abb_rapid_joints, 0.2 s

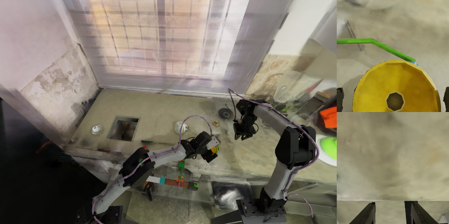R joints 4 112 93 -81 -2 12, 327 -362 128, -17 3 -98, -13 -99 -1, 31. L joints -63 144 116 -13 5 4, 291 -199 80, 27 -71 -65, -93 -37 1, 87. Camera -79 64 875, 64 -3 -77, -4 -100 0
T_ROB_R: MoveAbsJ [4.1,111.8,93.3,-81.2,-2.4,11.6], vmax, fine, tool0;
T_ROB_R: g_MoveTo 31.2;
T_ROB_L: MoveAbsJ [-62.7,143.6,116.0,-13.0,4.7,3.6], vmax, fine, tool0;
T_ROB_L: g_MoveTo 87.4;

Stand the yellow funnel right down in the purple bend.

T_ROB_R: g_MoveTo 30.3;
T_ROB_L: MoveAbsJ [-62.7,143.6,116.0,-13.0,4.8,3.6], vmax, fine, tool0;
T_ROB_L: g_MoveTo 64.5;
